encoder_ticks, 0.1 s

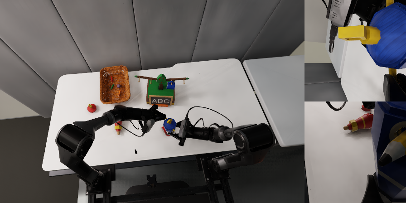R joints 10 89 -8 -63 -55 12, 191 -91 136, 35 83 -44, 92 -38 1, 43. L joints -33 97 -49 85 -50 29, 236 -52 205, -2 -92 -40, -24 39 -89, 6. Camera -80 21 982, 47 -3 -88, -9 -100 -1
2158,3060,1956,1327,1425,2181,43,1673,3148,1488,3013,1481,2378,6

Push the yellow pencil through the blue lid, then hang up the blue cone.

2158,3060,1956,1327,1425,2181,30,1672,3150,1489,3008,1479,2386,0
